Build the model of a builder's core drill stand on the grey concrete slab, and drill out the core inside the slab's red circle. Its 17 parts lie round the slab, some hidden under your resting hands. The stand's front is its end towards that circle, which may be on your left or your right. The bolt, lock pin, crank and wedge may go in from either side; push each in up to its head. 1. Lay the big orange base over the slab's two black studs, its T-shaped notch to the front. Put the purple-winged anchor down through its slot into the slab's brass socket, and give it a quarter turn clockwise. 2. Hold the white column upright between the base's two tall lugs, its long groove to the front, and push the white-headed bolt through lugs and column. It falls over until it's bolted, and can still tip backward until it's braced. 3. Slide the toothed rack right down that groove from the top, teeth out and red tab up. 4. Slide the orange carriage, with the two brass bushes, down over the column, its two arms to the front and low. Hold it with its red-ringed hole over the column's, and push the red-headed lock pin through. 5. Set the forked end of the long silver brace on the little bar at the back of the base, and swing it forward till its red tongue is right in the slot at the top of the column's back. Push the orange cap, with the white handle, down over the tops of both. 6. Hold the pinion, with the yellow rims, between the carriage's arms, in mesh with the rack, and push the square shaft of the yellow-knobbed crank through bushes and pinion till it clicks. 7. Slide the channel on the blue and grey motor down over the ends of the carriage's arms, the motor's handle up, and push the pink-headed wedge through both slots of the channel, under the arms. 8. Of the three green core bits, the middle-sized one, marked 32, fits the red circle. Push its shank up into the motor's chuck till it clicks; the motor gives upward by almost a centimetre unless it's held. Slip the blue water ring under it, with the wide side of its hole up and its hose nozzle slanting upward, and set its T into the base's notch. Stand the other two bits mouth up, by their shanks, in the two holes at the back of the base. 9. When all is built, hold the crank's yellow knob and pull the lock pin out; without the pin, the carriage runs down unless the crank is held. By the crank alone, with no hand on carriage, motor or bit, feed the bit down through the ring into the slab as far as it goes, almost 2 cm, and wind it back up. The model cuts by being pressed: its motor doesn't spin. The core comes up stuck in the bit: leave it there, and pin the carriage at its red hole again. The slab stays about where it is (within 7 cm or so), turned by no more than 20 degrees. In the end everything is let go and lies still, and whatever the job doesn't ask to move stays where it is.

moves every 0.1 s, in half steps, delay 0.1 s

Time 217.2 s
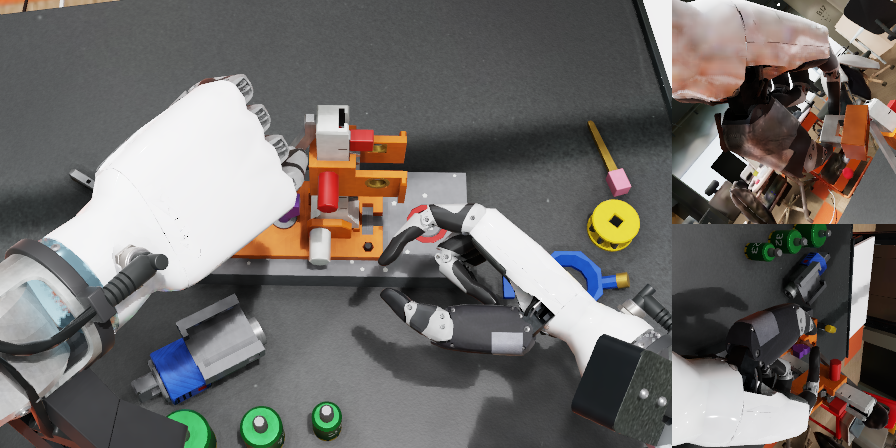C567 R508650304404526503499485599017e559641237 L485628321494573568410525465027e436591244

L533458539545518524490
L532464536545516524490
L530470534544516522490
L530474534544516522490
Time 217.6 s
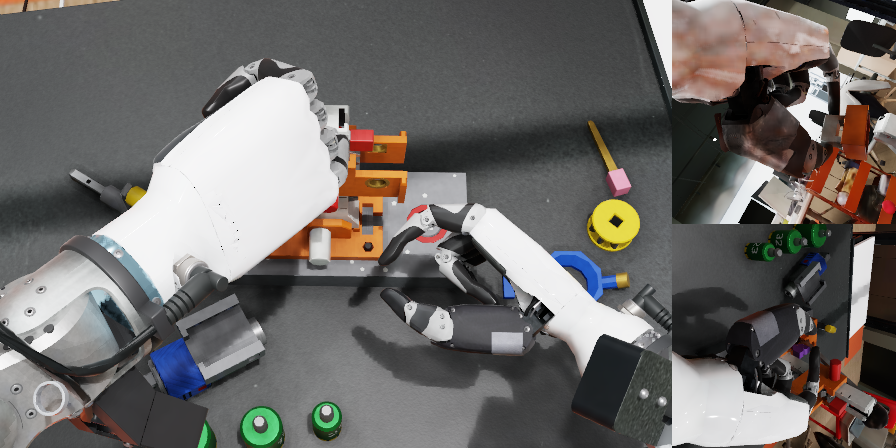C567 R508650304404526503499485599017e559641237 L491625325493555583404517480027e438594248

L530476532546516520490
L532478532548518518490
L530480530546516516490
L529480528543514513490
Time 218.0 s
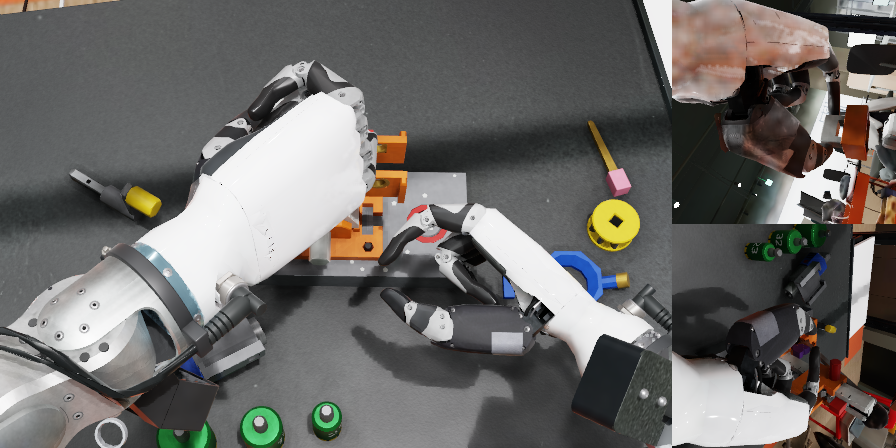C567 R508650304404526503499485599017e559641237 L496625330496533594400507493027e440598252

L522480519533510508490
L518480514526508505490
L517482512520508503490
L519486512518508500490
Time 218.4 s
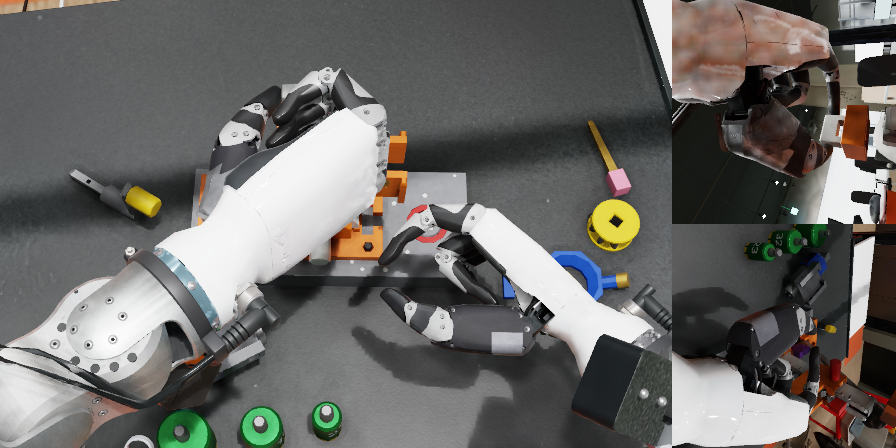C567 R508650304404526503499485599017e559641237 L498626331498523597400502497027e441602254

L519488512516506500490
L519488512516506500490
L517484510514506498490
L513480508512504498490
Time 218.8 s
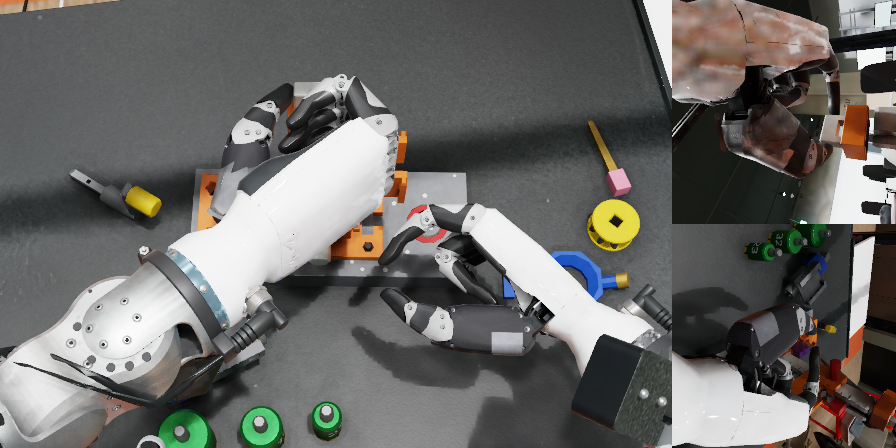C567 R508650304404526503499485599017e559641237 L500628332500518598400500500027e443604255

L511476505510502497490
L512476503509502495490
L512476503507502495490
L512474503507502495490
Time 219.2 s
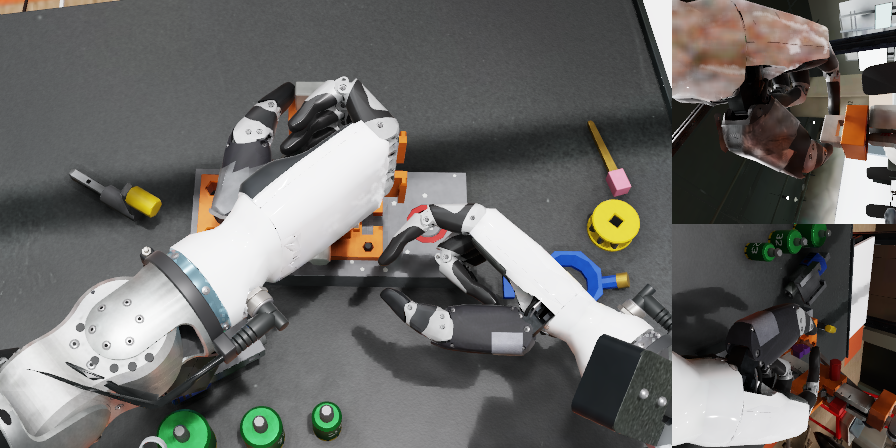C567 R508650304404526503499485599017e559641237 L500628332500516599400500500027e443604256

L508478503506502497490
L508480503504502497490
L506482503
L504488502
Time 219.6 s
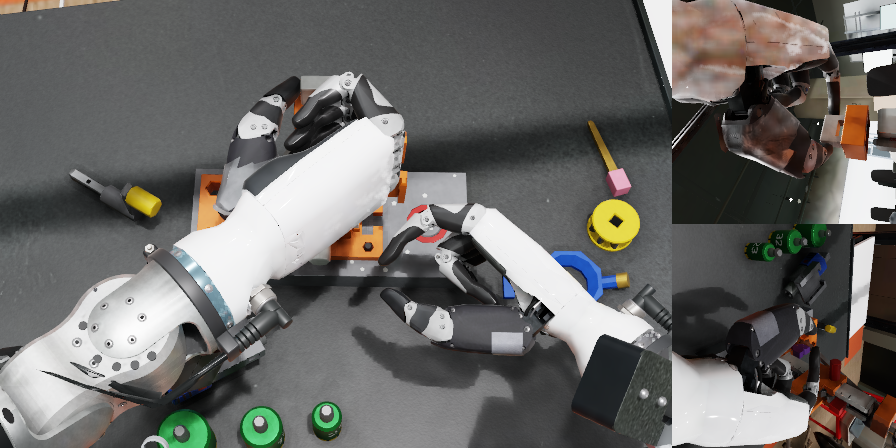C567 R508650304404526503499485599017e559641237 L501626333501515599400501501027e443604256

L502494500
hold
hold
hold
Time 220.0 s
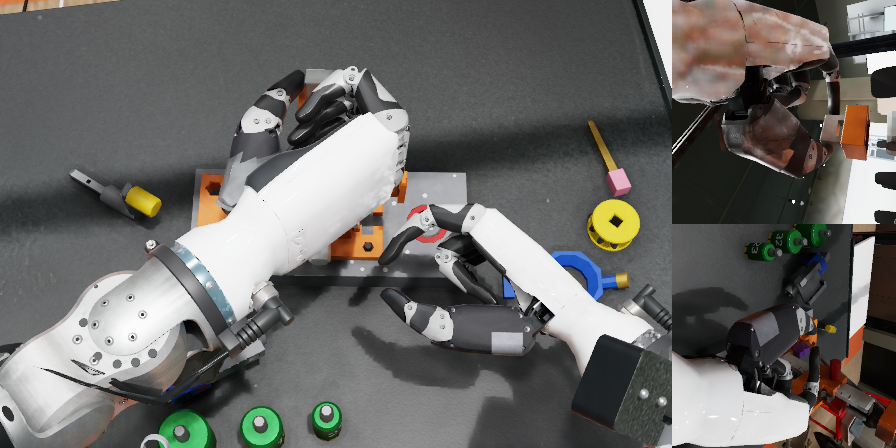C567 R508650304404526503499485599018e559641237 L501625333502514599400502502027e443605256

hold
L498508500
L498512500
L496516498
L496520498
L499516496
L500512498e501496504
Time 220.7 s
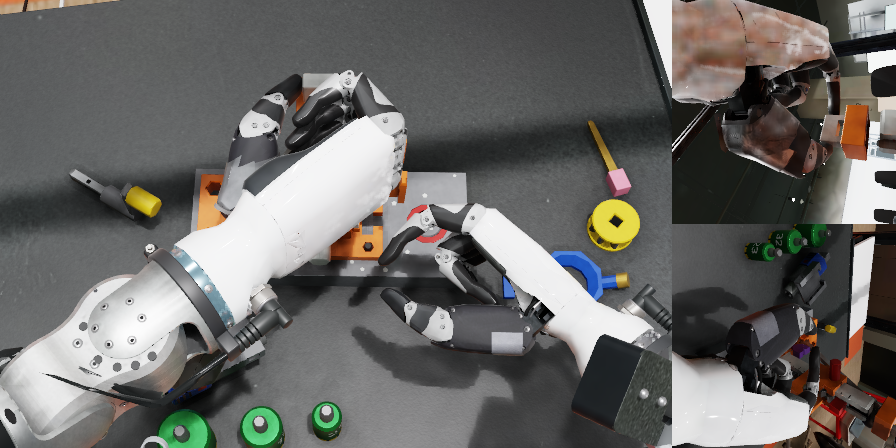C567 R508650304404526503499485599018e559641237 L501627333502514599400503501027e444605256

L498512498
L497516496
L497518496
L498514498
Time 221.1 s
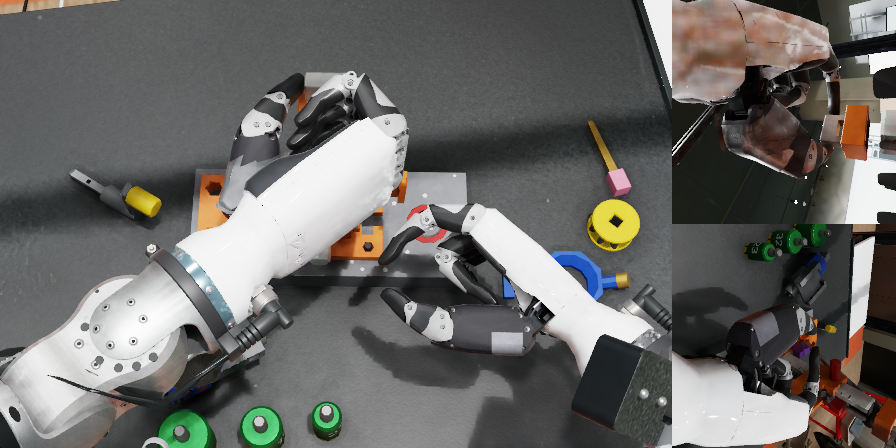C567 R508650304404526503499485599018e559641237 L501626333502513599400502502027e444605256

L498512498
L498508498
L498504498
hold
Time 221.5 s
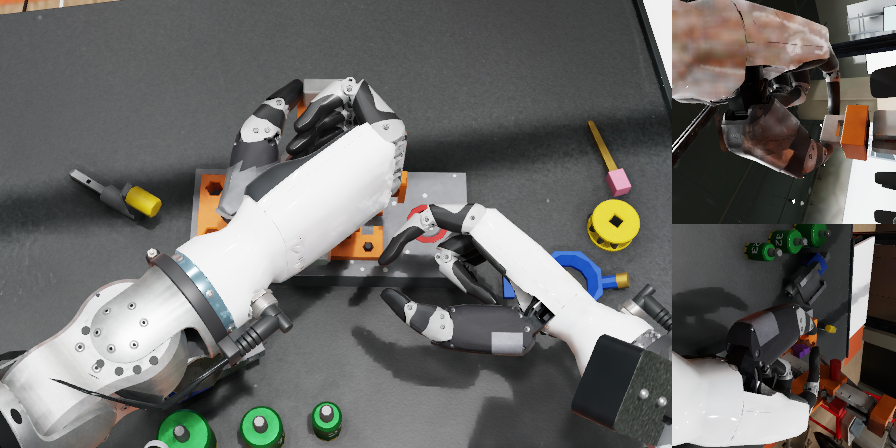C567 R508650304404526503499485599018e559641237 L501628332502514599400502502027e444605256

hold
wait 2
L500504500500502500490
L500506502
L500506502
